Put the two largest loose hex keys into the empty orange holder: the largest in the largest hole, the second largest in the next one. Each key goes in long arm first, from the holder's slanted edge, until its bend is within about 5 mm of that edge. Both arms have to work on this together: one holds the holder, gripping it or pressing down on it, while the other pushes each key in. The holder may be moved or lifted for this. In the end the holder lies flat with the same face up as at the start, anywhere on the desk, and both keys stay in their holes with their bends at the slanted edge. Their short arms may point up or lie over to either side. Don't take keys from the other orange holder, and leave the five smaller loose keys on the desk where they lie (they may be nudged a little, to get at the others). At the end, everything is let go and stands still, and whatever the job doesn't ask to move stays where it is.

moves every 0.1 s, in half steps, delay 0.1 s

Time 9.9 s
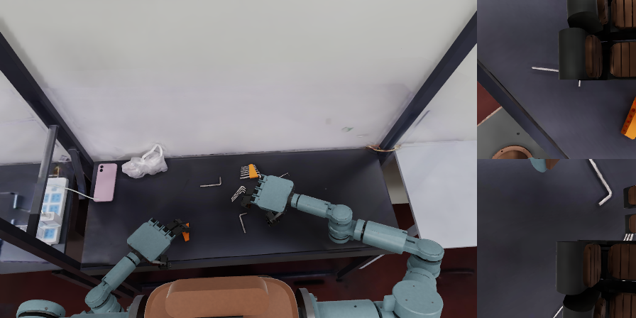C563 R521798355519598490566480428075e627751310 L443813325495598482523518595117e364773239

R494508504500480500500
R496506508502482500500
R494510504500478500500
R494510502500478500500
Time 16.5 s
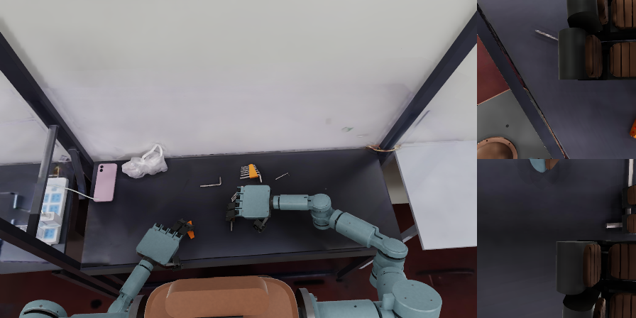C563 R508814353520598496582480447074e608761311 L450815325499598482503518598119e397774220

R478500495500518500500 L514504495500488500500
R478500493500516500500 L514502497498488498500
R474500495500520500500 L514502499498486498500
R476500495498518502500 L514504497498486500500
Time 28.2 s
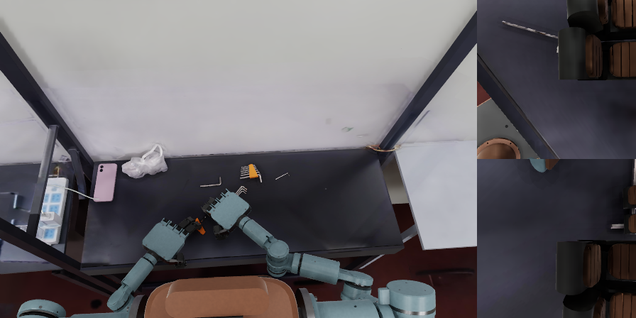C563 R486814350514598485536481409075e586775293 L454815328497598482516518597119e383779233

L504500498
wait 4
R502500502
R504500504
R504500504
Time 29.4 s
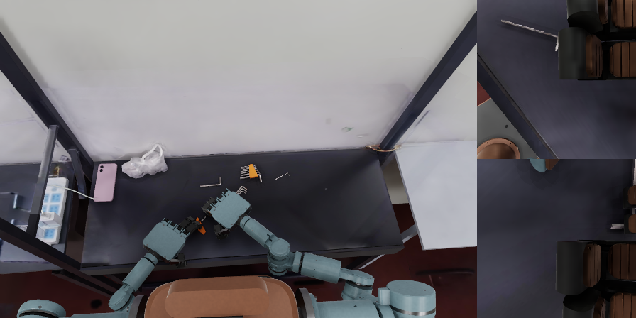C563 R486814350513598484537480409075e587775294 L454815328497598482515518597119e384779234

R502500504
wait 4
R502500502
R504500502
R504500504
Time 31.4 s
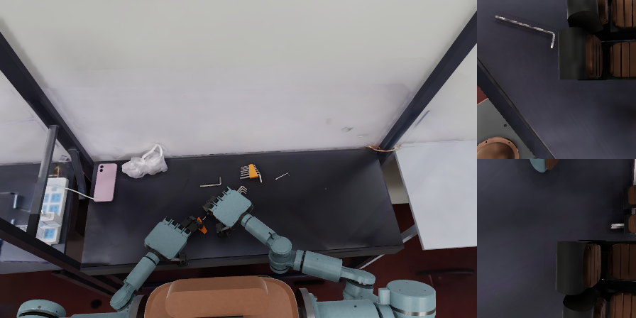C563 R487814351513598484537480409075e588775295 L456815328497598482515518597118e385779234

L502502502
hold
hold
hold
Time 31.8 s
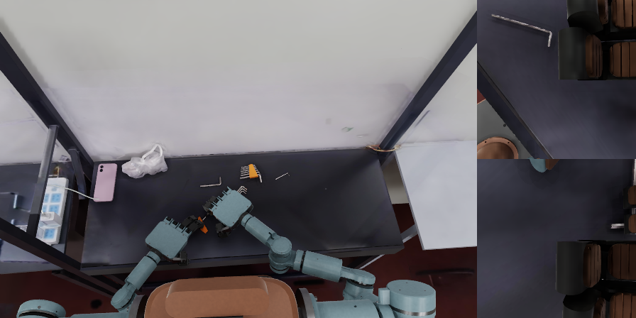C563 R487814351513598484537480409075e588775295 L456815329497598482515518597118e385779235

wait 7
L498502502
hold
hold
hold
hold
hold
hold
L498502502
hold
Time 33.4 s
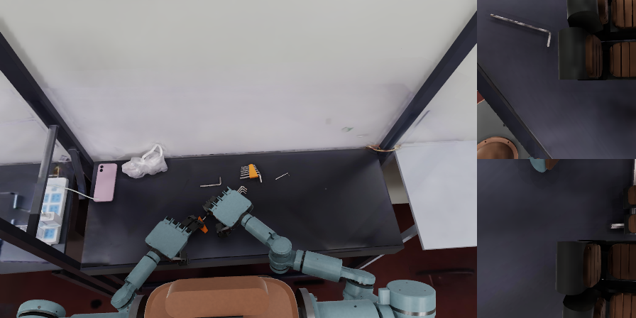C563 R487814351513598484537480409075e588775295 L456815329497598482515518597118e385779235

hold
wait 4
L500502502
L500502504
L500500502
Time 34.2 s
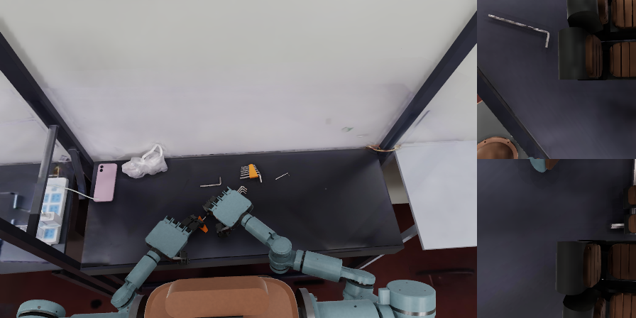C563 R487814351513598484537480409075e588775295 L456815329497598482515518597118e385780236

L502500502
L502502502
hold
hold
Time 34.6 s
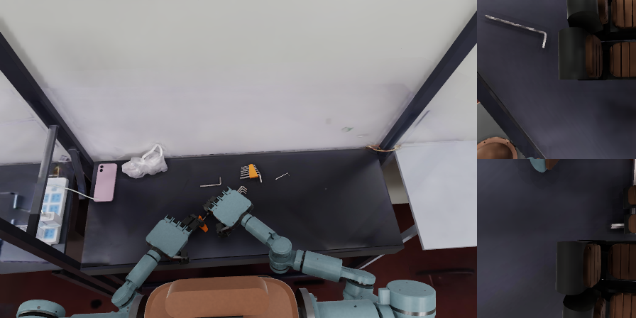C563 R487814351513598484537480409075e588775295 L456815330497598482515518597118e385780237

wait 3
L502502502
L504502502
hold
L502502502
L502500504
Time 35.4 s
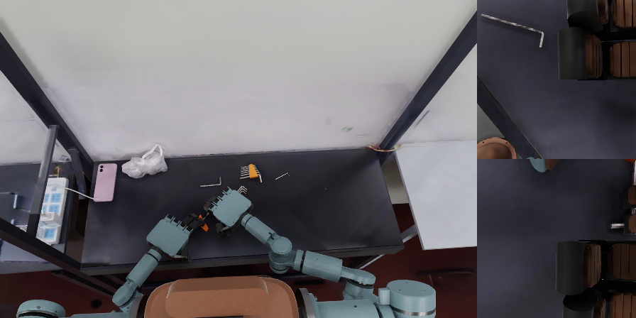C563 R487814351513598484537480409075e588775295 L457815331497598482515518597118e386780237

hold
hold
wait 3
R493500490
R485500481
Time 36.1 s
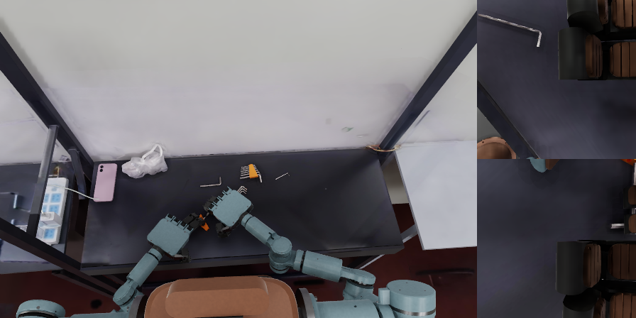C563 R487814351513598484537480409075e588775294 L457815331497598482515518597118e386780238

R489500487
R494488494
R496476496
R496482498
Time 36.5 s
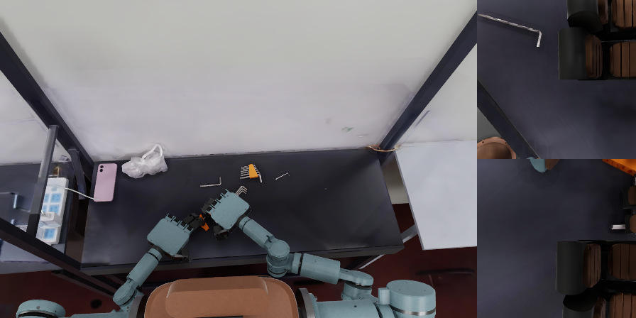C563 R486813349514598483537479409076e586775294 L457815331497598482515518597118e386780238

R508496508502506498500
R517500517504512494500
R517500517506512494500
R509500511504506498500
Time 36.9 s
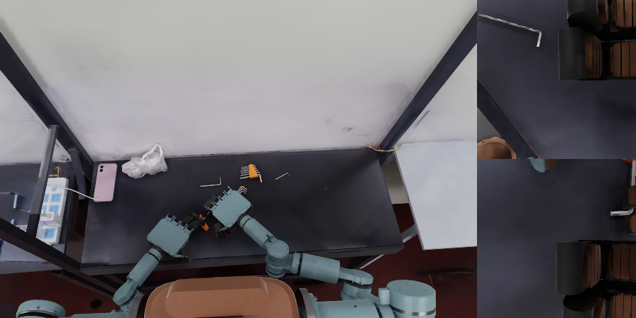C563 R488812352515598485531481407076e586775294 L457815331497598482515518597118e386780238

R511502511504506496500
R517500517506512494500
R517500517504512494500
R511502511502506496500
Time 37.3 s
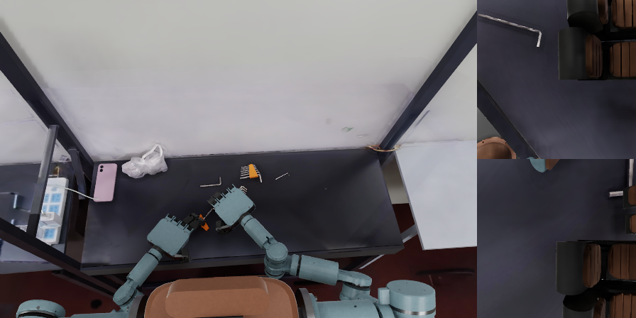C563 R491812355517598488524484404076e585775293 L457815331497598482515518597118e386780238

R504508504
R502516502
R498514498
R494508494
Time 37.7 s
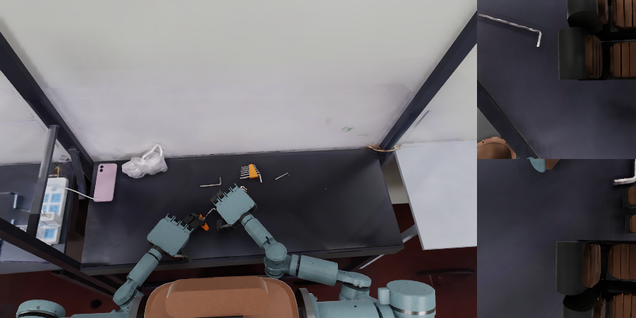C563 R492814356518598488521484404076e585776293 L457815331497598482515518597118e386780238

R489504487
R483500481
R481500479
R487500485
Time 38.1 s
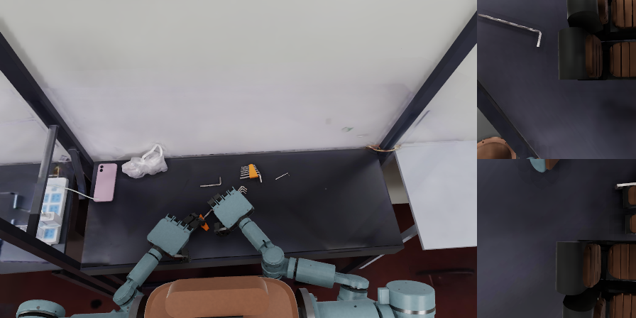C563 R490814353518598488522484404076e583776291 L457815331497598482515518597118e386780238

R489498489
R487498487
R487500485
R489500485
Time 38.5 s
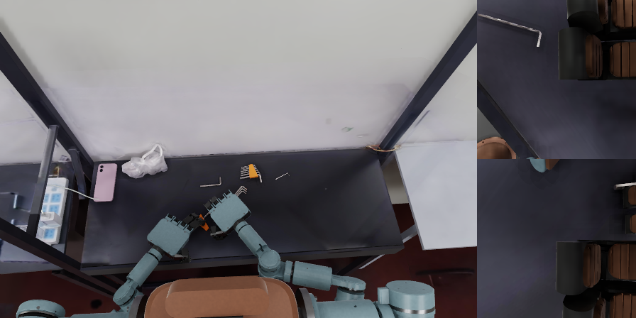C563 R487814350518598488522484404076e581776290 L457815331497598482515518597118e386780238

R489500487
R494500494
R494500494
R492500492
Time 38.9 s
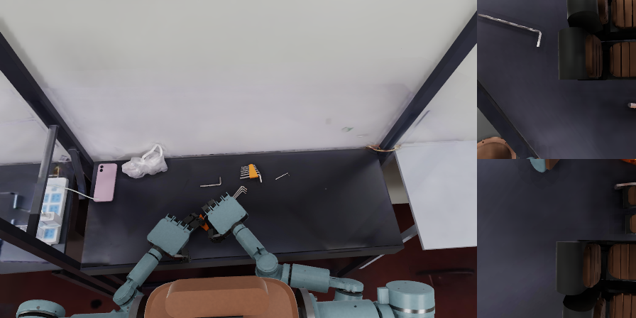C563 R485815348518598488522484404076e579776289 L457815331497598482515518597118e386780238

R492500492
R492500494
R494500494
R494498494
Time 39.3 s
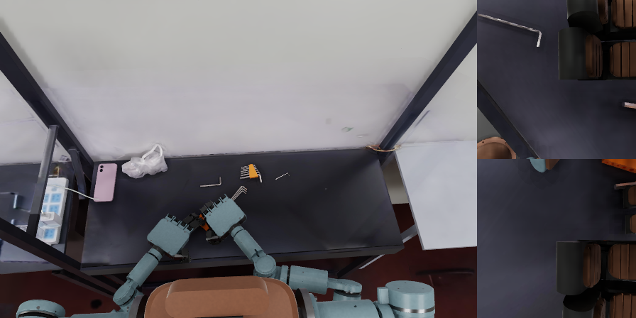C563 R484815347518598488522484404076e578776288 L457815331497598482515518597118e386780238

R494498494
R494500494
R496500494
R496500496
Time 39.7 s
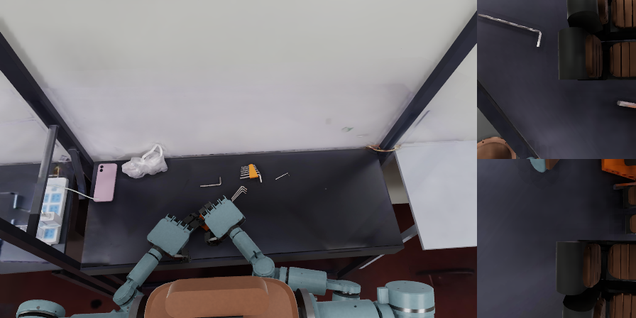C563 R483815346518598488522484404076e577777287 L457815331497598482515518597118e386780238

R496500496
R496500496
R496500498
R496500496
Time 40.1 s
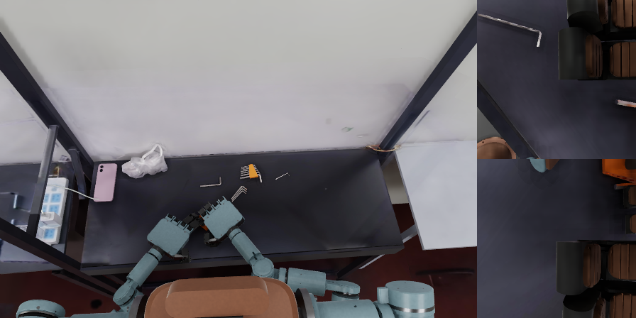C563 R482815345518598488521484404076e577777287 L457815331497598482515518597118e386780238

R496500496
R496498496
R496498496
R496500496
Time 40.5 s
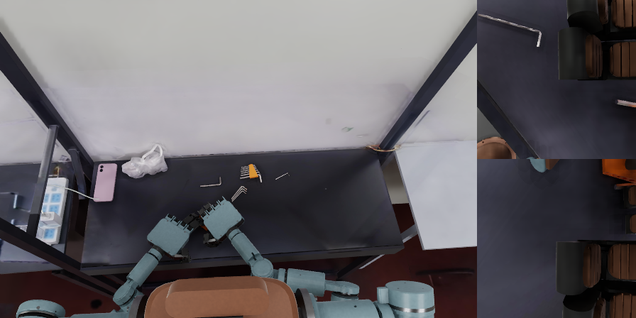C563 R482815345519598489521485403076e576777287 L457815331497598482515518597118e386780238

R496500496
R494500494
R494500496
R496500498
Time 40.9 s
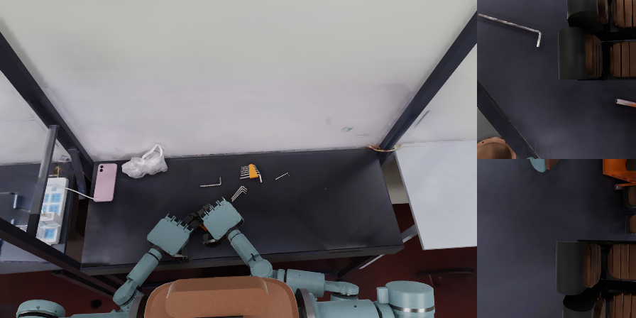C563 R482815345519598489521485403076e576777287 L457815331497598482515518597118e386780238

R498498496
R498498496
hold
R504494506 L500492500
R511488515 L500484500
R511488515 L500484500
R513490515500504502500 L496488494
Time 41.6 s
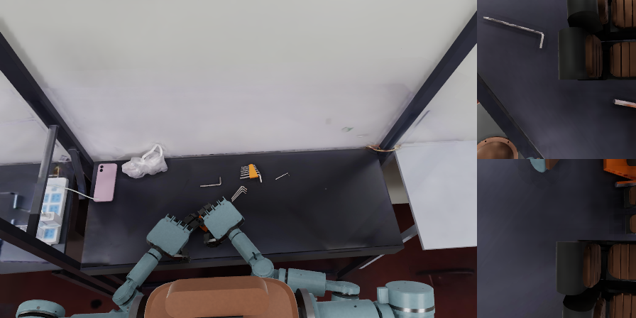C563 R483814345519597488521484404076e577777287 L457814331496598481515519597117e384780238

R515490517500506502500 L493492488
R517488519500506500500 L491492483
R515488519498506502500 L491494483
R515490519498506502500 L491494485
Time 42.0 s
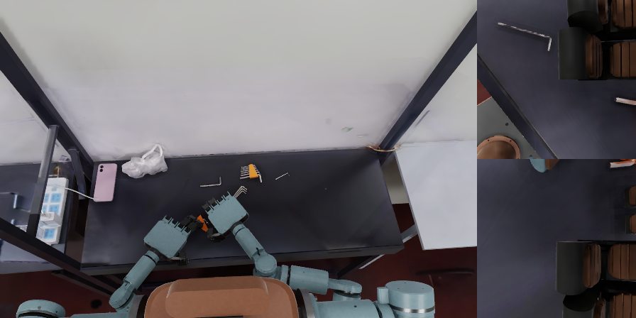C563 R486812349517598487518484403076e578777288 L455812328496598481515519597117e382779237

R517490519500508500500 L489494485
R509492511 L493496490e499494482
R505492514498506502500 L493498488500496500500e512494471
R507492522498508502500 L491496481500492498500
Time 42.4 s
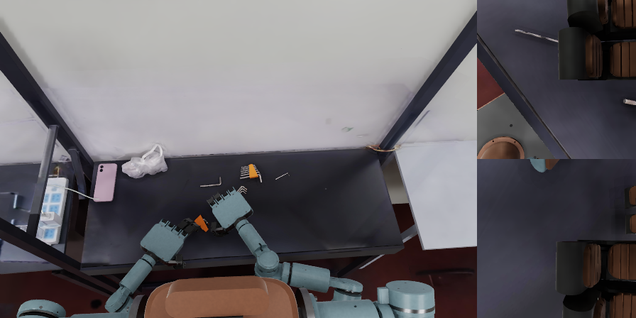C563 R489810352516598485513483402076e578776289 L453811325496598481514519597117e382778233

R507490524500508502500 L487498479500492500500
R507490524498510502500 L487500479500492500500
R507488524498510500500 L489498479500492500500
R501490524498510502500 L493500488
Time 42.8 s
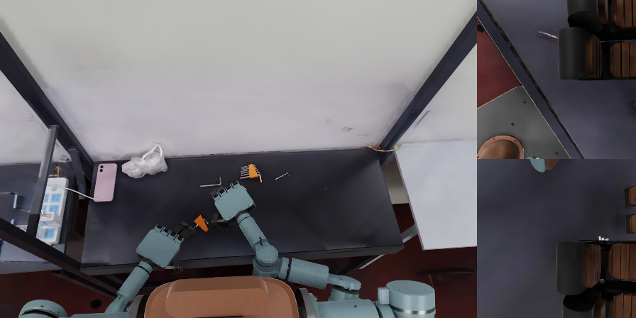C563 R491807357514598483506482402076e577775291 L450811321497598482509518598117e386775224

R497492526498510502500
R497492526498510502500
R495492526498512502500
R497494520500508500500
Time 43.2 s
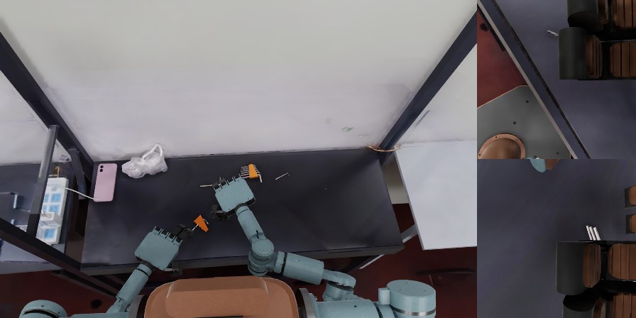C563 R490806363511597480498480402076e572773293 L450811320497598481507519598117e387774221

R491494518500508502500
R487496521498512502500 Le490502505
R487494523498512502500 Le490502505
R487494521498512502500
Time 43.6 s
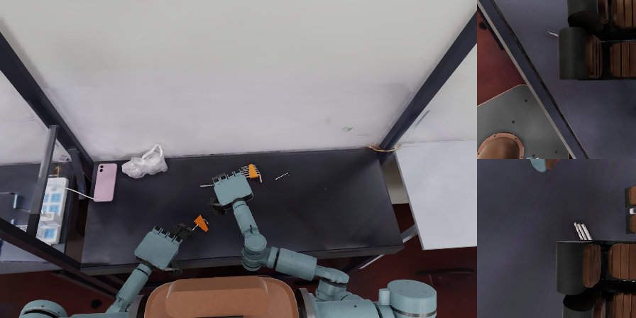C563 R489805368508597478491479403076e567770295 L450810320498598481507519598117e387774221

R489496513498508500500
R487498511498508500500e483480519
R485498513498510502500e479476521
R485496513500508500500
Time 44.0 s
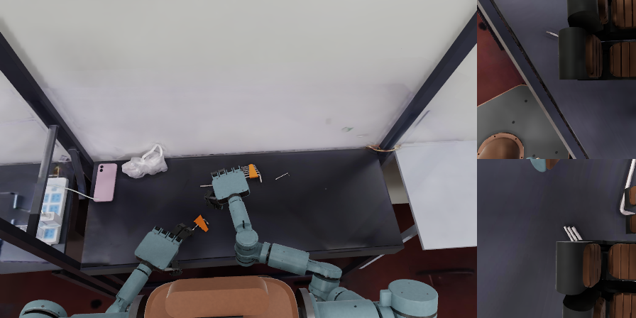C563 R486805371505597475483476404076e562766298 L450810320498598482507519598117e386774222

R485498511500508502500
R487498509500508502500
R490500507498506500500
R490500505498504500500e485480513
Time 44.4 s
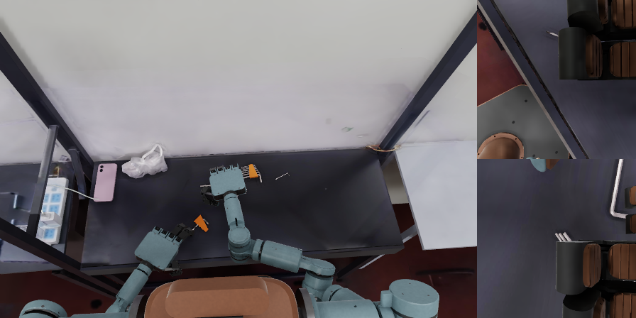C563 R484805374502597474477476406076e556762299 L450810320498598482507519598117e386774222

R490498505500506500500e485480513
R490498503500506500500
R492500504500506500500
R490500501
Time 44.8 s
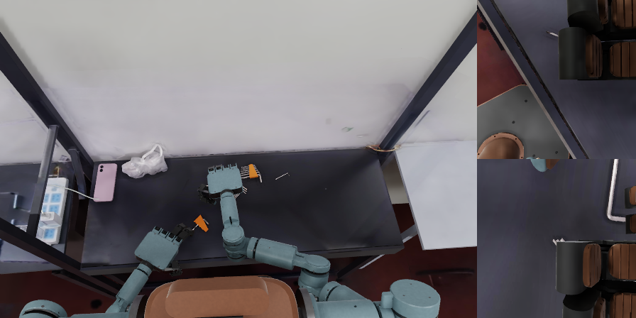C563 R482805375500596473472475407076e552758300 L450810320498598482507519598117e386774222

R492500502500504500500
R494500502e489482509
R492498502498502500500e491482512
R496500504500504500500
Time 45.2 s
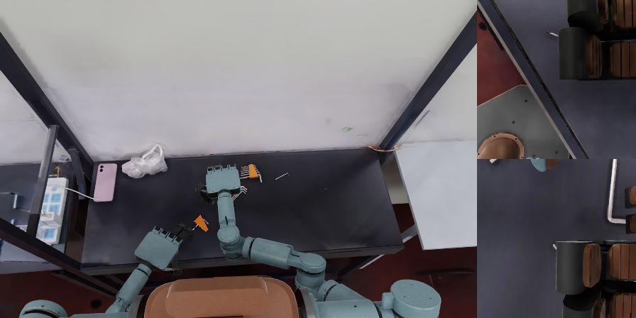C563 R480805375500596473470474408076e549756300 L450810320498598482507519598117e386774222

R494498502
R496500502
R494500502498502500500
R494500500
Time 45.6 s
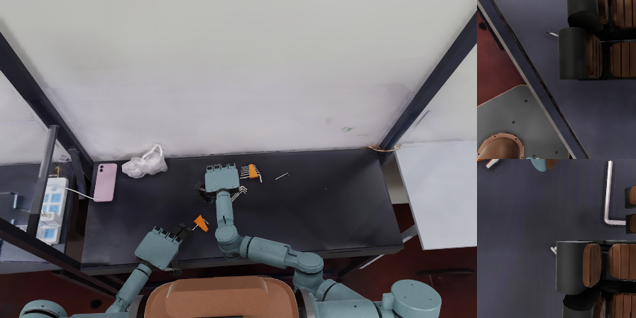C563 R480805376499596472468473409076e547753300 L450810320498598482507519598117e386774222

R494498500500504500500
R494500502e490482505
R496498504
R496498504500502500500
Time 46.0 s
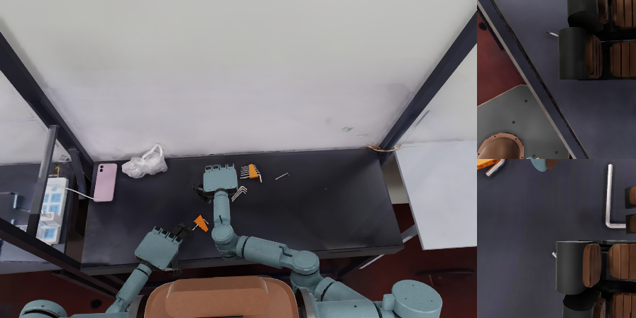C563 R478805376498596472466473410076e544750300 L450810320498598482507519598117e386774222

R494500502
R496498502502502498500
hold
hold
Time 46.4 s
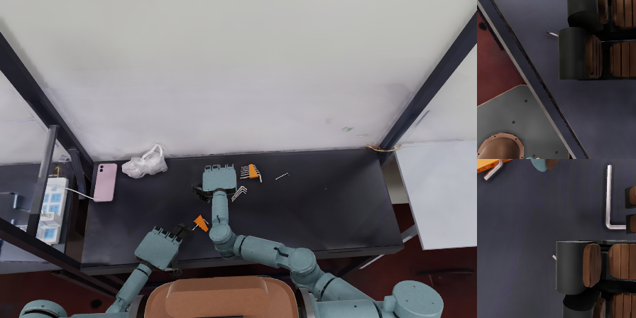C563 R477806376497596472464473411077e543748301 L450810320498598482507519598117e386774222

hold
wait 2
R500506498
R500512498500502502500
R500514498
